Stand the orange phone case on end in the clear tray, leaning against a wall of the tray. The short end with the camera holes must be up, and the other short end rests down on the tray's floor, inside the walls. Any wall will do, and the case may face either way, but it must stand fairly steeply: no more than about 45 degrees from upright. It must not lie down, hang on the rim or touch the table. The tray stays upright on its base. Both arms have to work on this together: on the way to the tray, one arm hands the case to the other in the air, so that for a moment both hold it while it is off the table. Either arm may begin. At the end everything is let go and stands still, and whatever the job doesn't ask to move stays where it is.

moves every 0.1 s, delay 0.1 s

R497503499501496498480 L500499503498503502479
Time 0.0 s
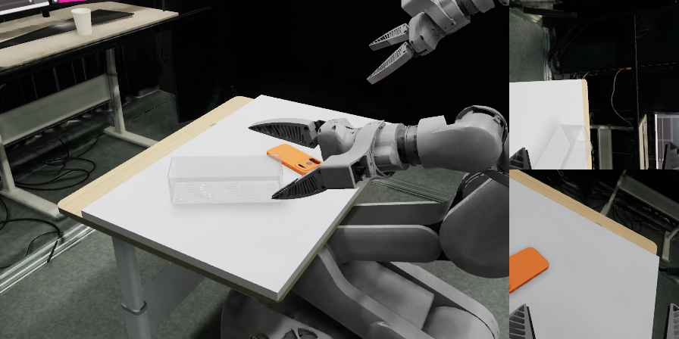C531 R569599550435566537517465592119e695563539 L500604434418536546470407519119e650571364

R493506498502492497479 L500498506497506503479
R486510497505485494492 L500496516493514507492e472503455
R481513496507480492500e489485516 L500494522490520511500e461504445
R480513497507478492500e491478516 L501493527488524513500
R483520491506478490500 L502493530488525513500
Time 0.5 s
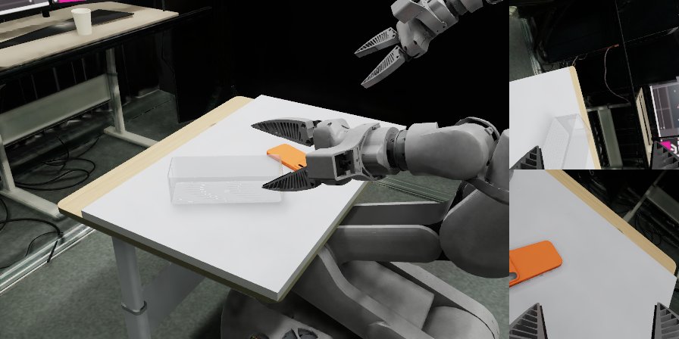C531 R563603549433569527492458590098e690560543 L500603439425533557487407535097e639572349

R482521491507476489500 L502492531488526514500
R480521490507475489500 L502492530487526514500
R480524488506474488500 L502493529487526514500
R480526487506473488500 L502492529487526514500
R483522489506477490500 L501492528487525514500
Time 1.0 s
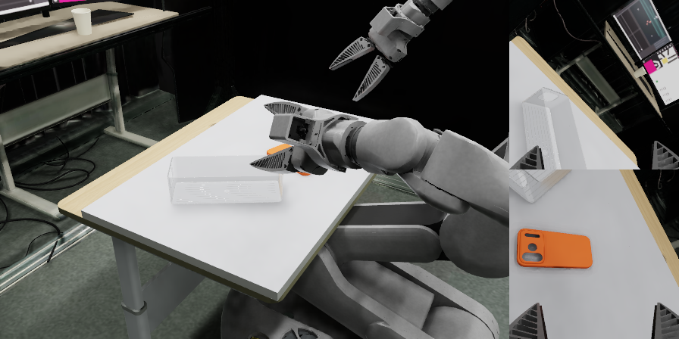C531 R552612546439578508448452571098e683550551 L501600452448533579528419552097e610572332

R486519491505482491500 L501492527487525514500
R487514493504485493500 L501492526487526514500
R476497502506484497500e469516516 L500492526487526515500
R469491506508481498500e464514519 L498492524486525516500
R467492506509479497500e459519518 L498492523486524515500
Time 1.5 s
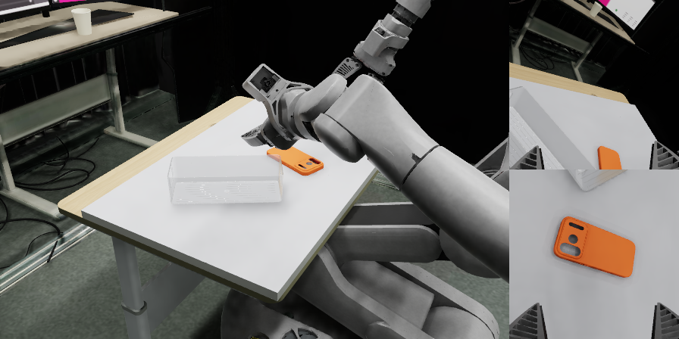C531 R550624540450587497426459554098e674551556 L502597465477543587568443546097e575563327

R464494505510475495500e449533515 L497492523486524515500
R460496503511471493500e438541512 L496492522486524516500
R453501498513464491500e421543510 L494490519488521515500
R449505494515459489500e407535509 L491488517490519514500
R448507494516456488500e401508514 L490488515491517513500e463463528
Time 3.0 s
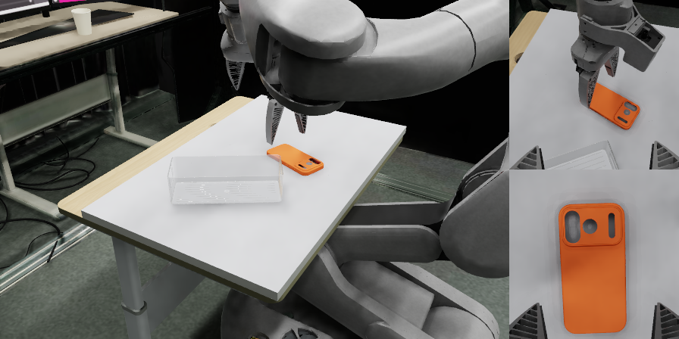C531 R518644535500600499422499437098e600551555 L502591489515582555597499475097e515527366

R493494501 L499496503
R496497500 L499498501
R498498500 L499498501
R498498500 L499498501
R498498500 L499498501
hold
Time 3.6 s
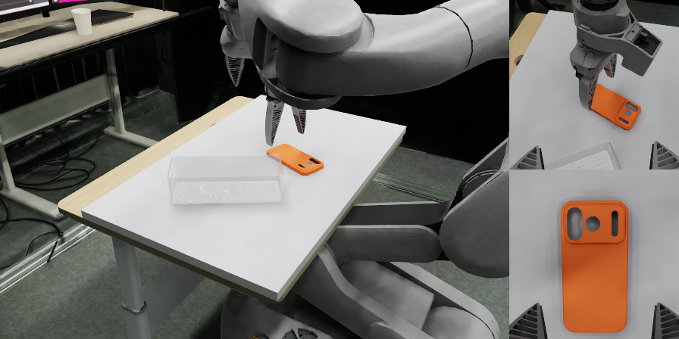C531 R517644535500600501423501436098e598548554 L502591490515582555596500474097e514526368

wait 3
R501505500
R502510500
R504518501
R506524501e498496500
R507524501e496492500
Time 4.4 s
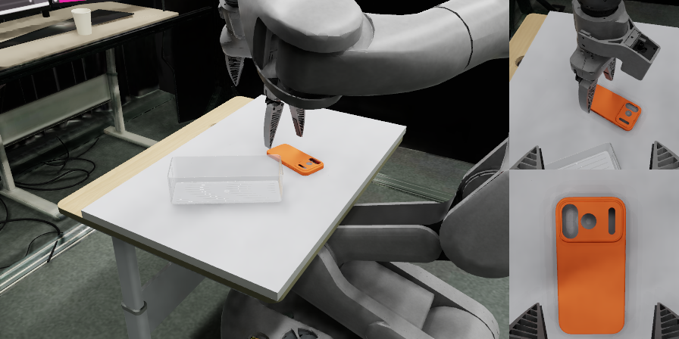C531 R517648535500600500423500436098e598549554 L502590490515582555596500474097e514526368

R499513502
R499510501
R502511501
R504509501e495492499
R504507500e495488499
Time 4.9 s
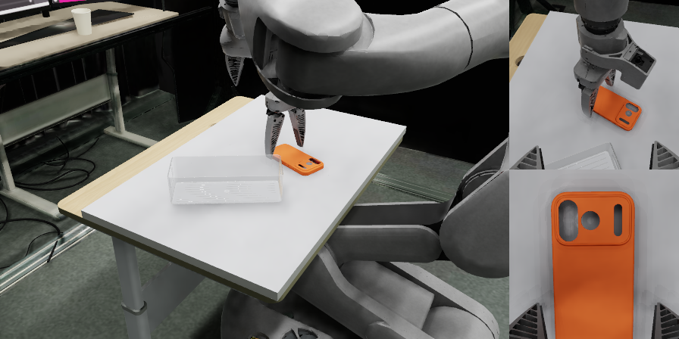C531 R518655535500600500423500436098e597548554 L502590490515582555596500474097e514526368

R497498501
R499498501
R502501501499500499462
R502502501499500499462e496492499
R502502500500500499482e496492499
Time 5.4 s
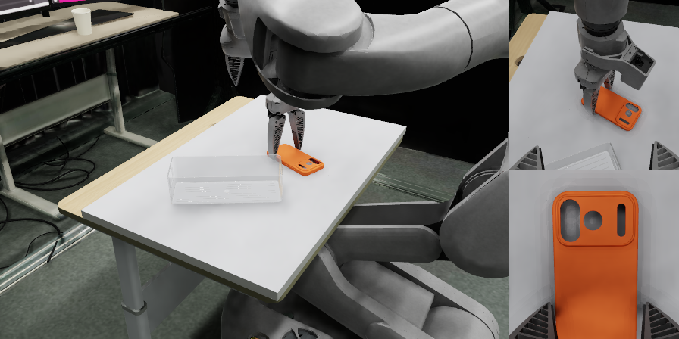C531 R518655536500600500423500436075e596545554 L502590490515582555596500474097e514526368

R501500499500499500491
R504502500500499499491
R502501501500500499491
R502501501
R502501500
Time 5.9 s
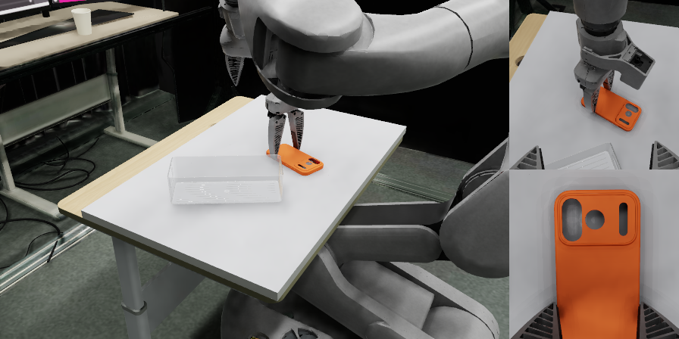C531 R518655536500600500423500436070e595543554 L502590490515582555596500474097e514526368

R502501499
R502501499
R502501499
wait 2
R501491500
R501481500
R497467499498502501490
R494458497496504501490
R491461494492508499490e498479501
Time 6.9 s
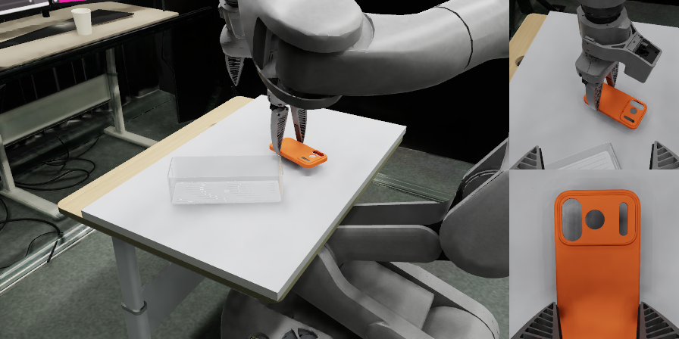C531 R519647534502600498422500437070e596540555 L502590490515582555596500474097e514526368

R490468490487512498490e495484499
R487473489484516498490
R487478487482518497490
R489483484481518496490
R491485483480518496490
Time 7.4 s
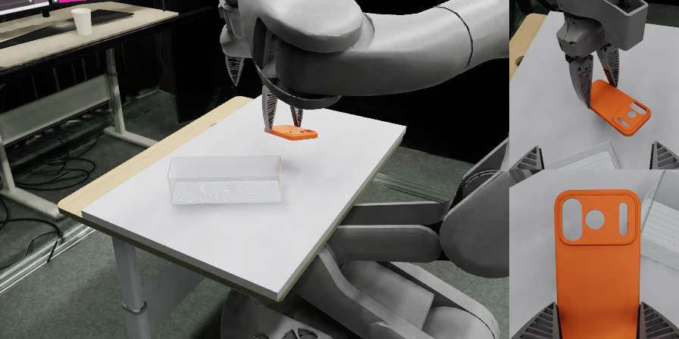C531 R515633527503595469408490461070e595538555 L502590490515582555596500474097e514526368

R491485482480519496490e502510500
R492486484480519495490e505508502
R490484487481519495490
R491484485481519495490
R492486486482518495490
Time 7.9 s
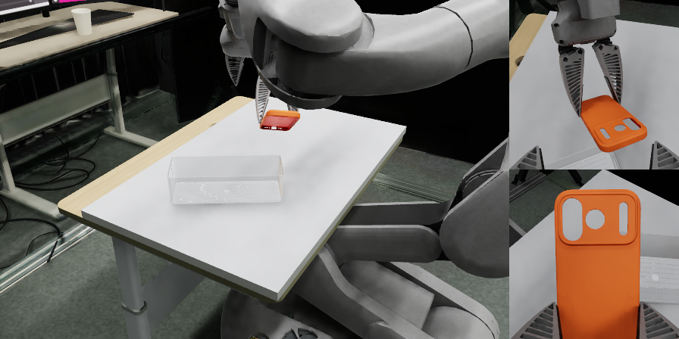C531 R510624516494577437401490498070e597544555 L502590490515582555596500474097e514526368

R493487487483517496490
R494490489486514497490
R496492492489511497490
R497494495493507498490
R498496498495504499490
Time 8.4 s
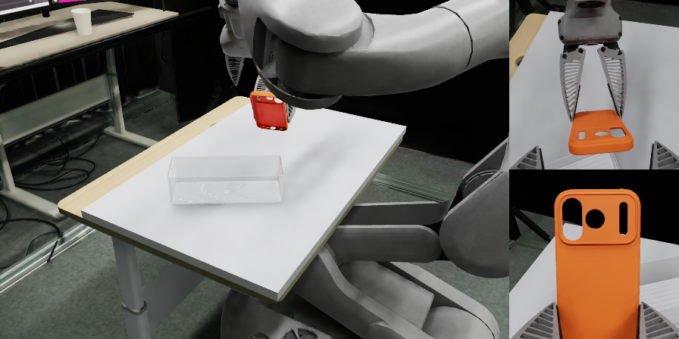C531 R507618510481560422403499523070e605548559 L502590490515582555596500474097e514526368

R497496499497503500490
R498499501e501495502
R499499501e500494501
R497496501
R496495500
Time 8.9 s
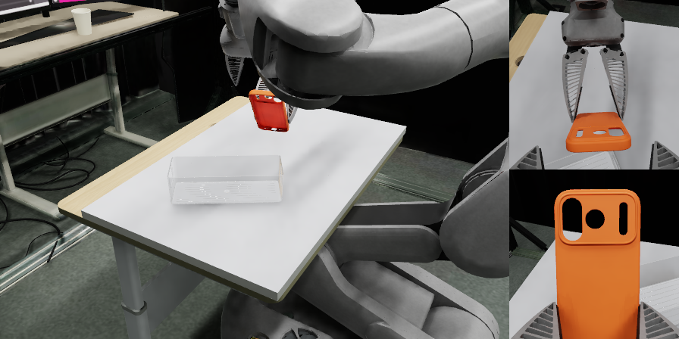C531 R507618509479557421404501526070e606548559 L502590490515582555596500474097e514526368

R497497500
R498498501
R499498500
R499499500
hold
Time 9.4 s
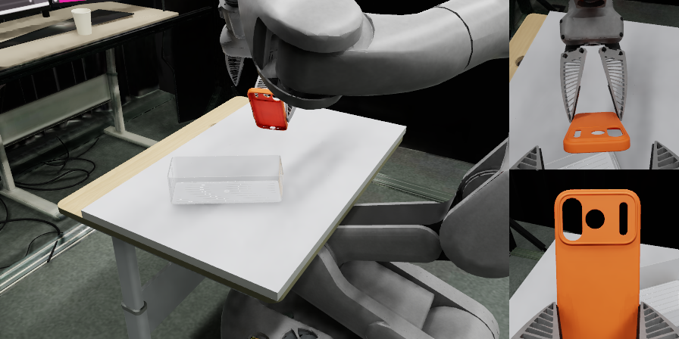C531 R507617509478557421404500526070e606547559 L502590490515582555596500474097e514527368

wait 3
L501506501499499500500
L502511502498498500500
L505519504496497499500
L507523506495497498500
L508522507497499498500e495500512
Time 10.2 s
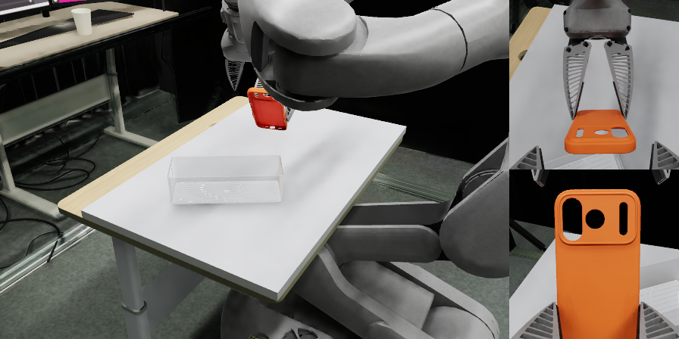C531 R507617509478557421404500526070e606547559 L501594492513584554597500477097e513528370

L507518507e497497507
L501507505
L501504503
L503504501499500499468
L503503500499500499468
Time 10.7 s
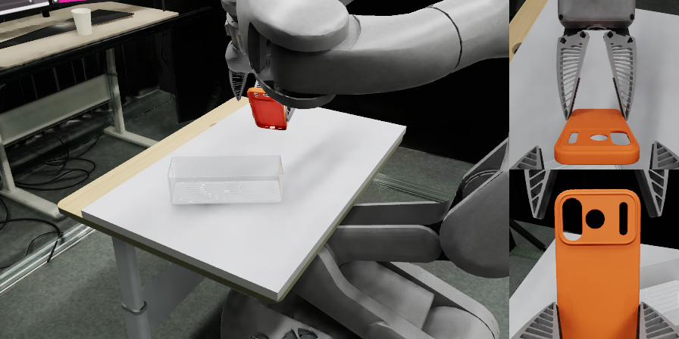C531 R507617509478557421404500526070e606547559 L503600495513584552597499477089e512528373

L502502499499500499485
L502502499500500499490
L502502499500500499491
L502502499499500500491
L502501499
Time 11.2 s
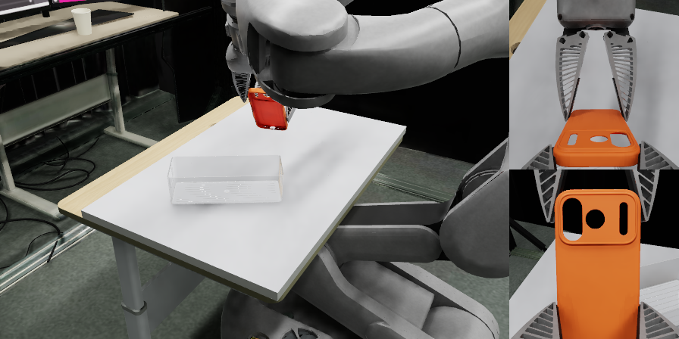C531 R507617509479557421404500526070e606547559 L503601495513584552597499477075e512528374

L502501499
L501501499
hold
hold
L502501499
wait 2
R500499501500500500530
R500499501500500500530
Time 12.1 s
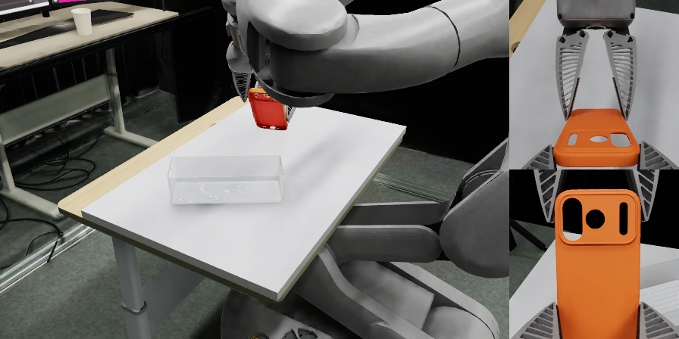C531 R507617509479557421404500526075e606547559 L503601495513585552597499477075e512528374

R502498506502500500519 L497498497499499500490
R503497512504500499500 L493494495498497500490
R508494526507500498500 L484490490494495501490e499476506
R511490536509499497500 L477487486492493502490e498468511
R510489536509499498500 L466481485491491504490
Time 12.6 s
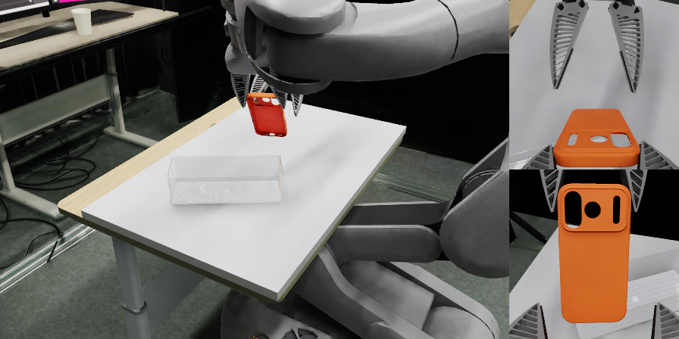C531 R509615516480562424404500526097e607544561 L501601490512588546598496482075e511523376

R508491532509500499500 L467486482490491504490
R507494522506500499500 L469488484491491504490
R505495514504500499500 L467485487492491505490
R504500508 L471490490493493504490
R502500504 L475493493495495504490
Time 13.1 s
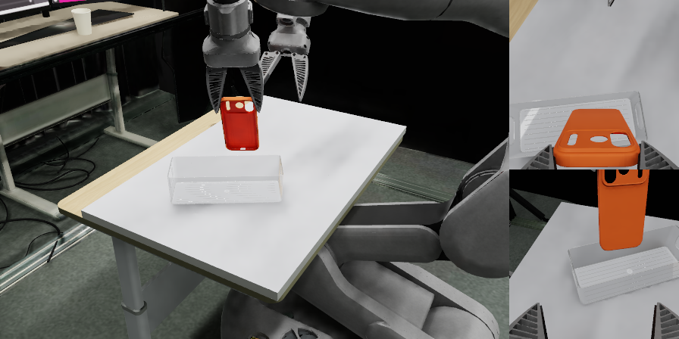C531 R511612527481570431404499526097e608538562 L488600480503596529600497498075e512505384

R502501502e498492500 L484499495497496502490
R502502502e498492500 L490502497498497501490
R498496500 L494502499e502491505
R499497500 L497499501e502492503
R502501501 L495494505
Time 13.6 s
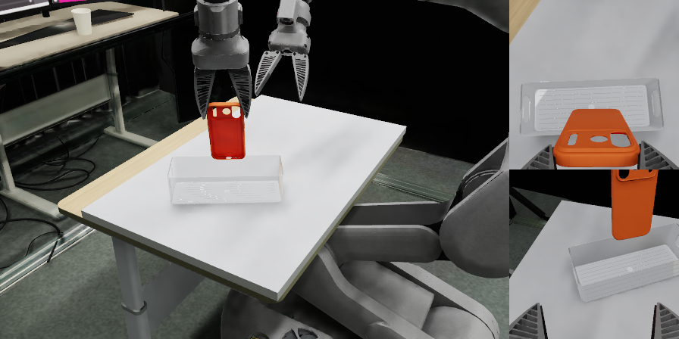C531 R512612527481570432404500526097e608536562 L483601477500597523600499504075e513499388

L497496504
L498497503
L498498503
L498498502
L499499501
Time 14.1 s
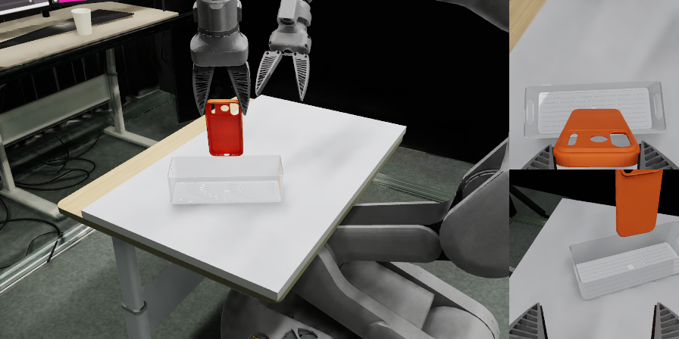C531 R512612528481571432404500526097e608536563 L482600478500597524600500503075e513499388

hold
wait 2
L500500498
L500500495500499501490
L500510491499497501490
L502522487498496500490e500502494
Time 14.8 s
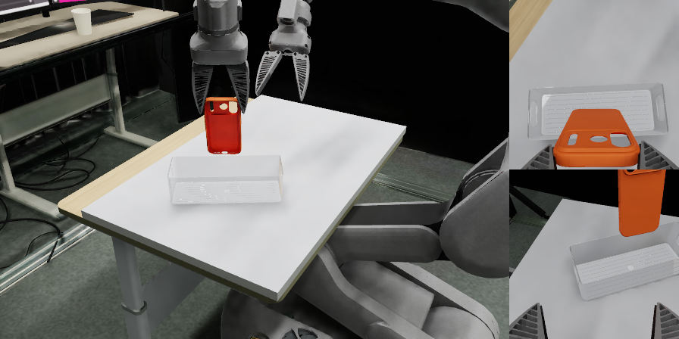C531 R512612528481571432404500526097e608535563 L481600477498597525600501504075e513499387

L503534488e499504496
L499534496
L501533499
L504534497
L504529498e498504504
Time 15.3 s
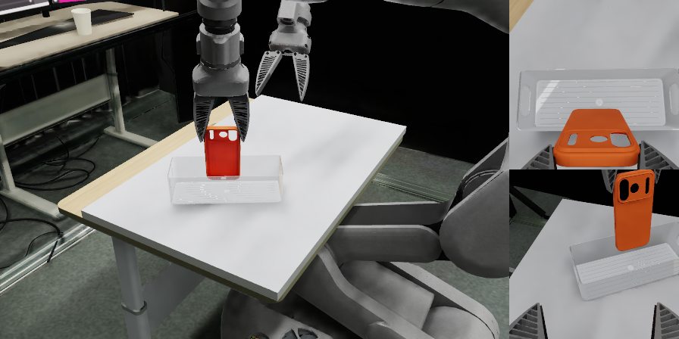C531 R512612528481571432404500526097e608535563 L481615474496597524600502507075e512503386

L503525498e499499505
L498510502
L499506501
L501505499
L501504498
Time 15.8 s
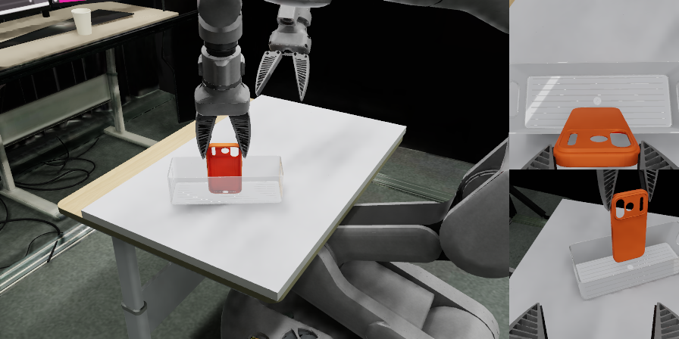C531 R512612528481571432404500526097e608535563 L482623474497597523600501507075e511504388

L502503499e502492503
L502502499e502492503
L498496502
hold
hold
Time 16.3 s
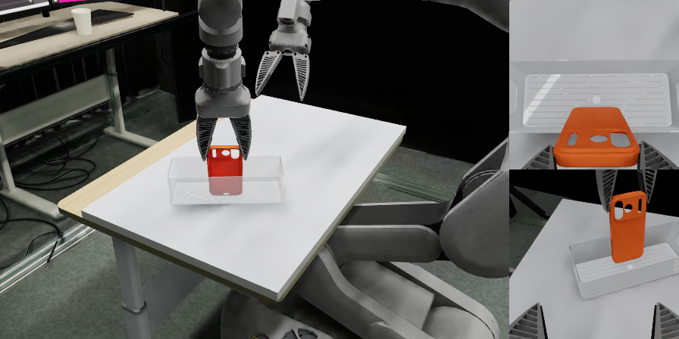C531 R512612528481571432404500526097e608535563 L482624474497597523600501507075e512503389

L500501498
L500501498
hold
hold
hold
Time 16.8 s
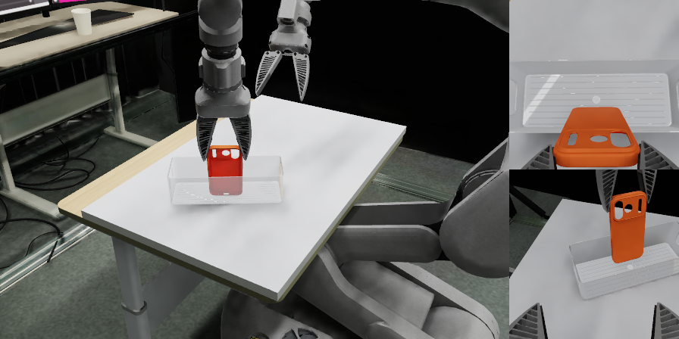C531 R512612528481571432404500526097e608535563 L482624474497597523600501507075e512503389

L500500500500500500522
L500500500500500500522
L500495499500500500515
L500491498
L501480495e507482495
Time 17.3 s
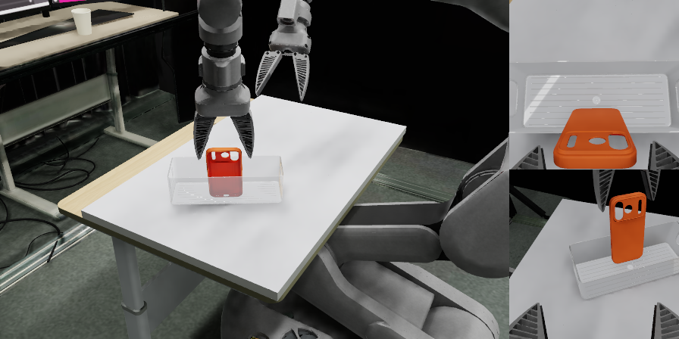C531 R512612528481571432404500526097e608535563 L482623474497597523600501507094e512502388

L501470492e510477493
L499461496
L500463493
L500475494
L498483496
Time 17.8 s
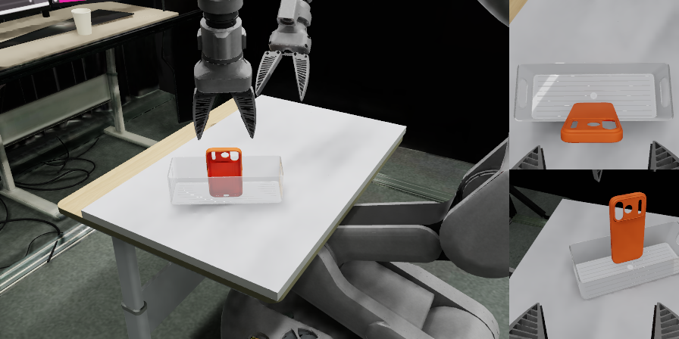C531 R512612528481571432404500526097e608535563 L483609470498597523600500507094e516494385

L498492498e506488500
L498496499e505490501
L498495504
L500497503
L501499502
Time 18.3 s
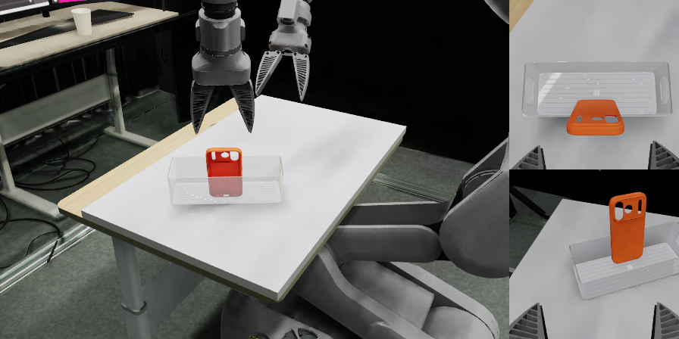C531 R512612528481571432404500526097e608535563 L482606469497597523600501507094e518490385

L501499502
hold
hold
hold
hold
hold
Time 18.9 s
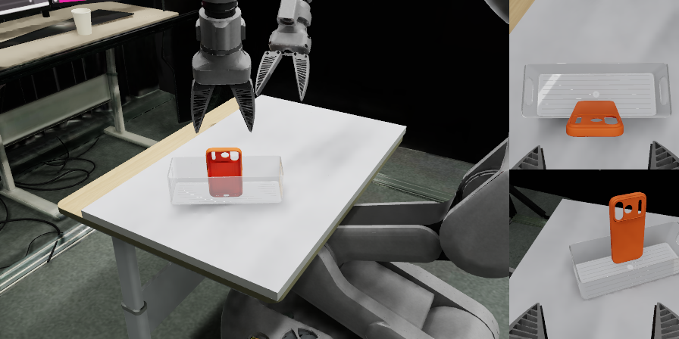C531 R512612528481571432404500526097e608535563 L482606469497597523600501507094e518490385

hold
hold
hold
hold
hold
